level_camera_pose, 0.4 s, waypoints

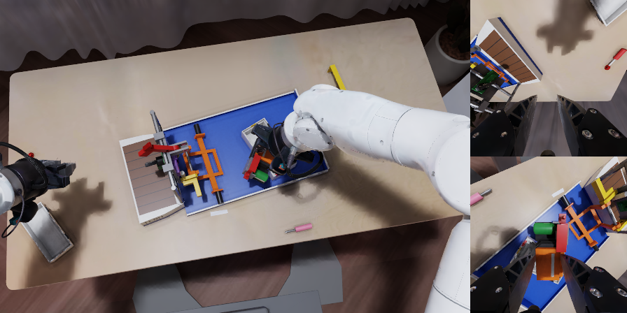R 80 886 304, -27 96 2, -89 -26 38, 41. L -373 815 258, 24 81 53, -97 16 18, 32. Camera 999, 0 95 32, 100 0 0
R520722326473596502411474538041 L407704314524581553403516518032

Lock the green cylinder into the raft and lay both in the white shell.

R520723330478597499403478509000 L394715316519584551402513515032
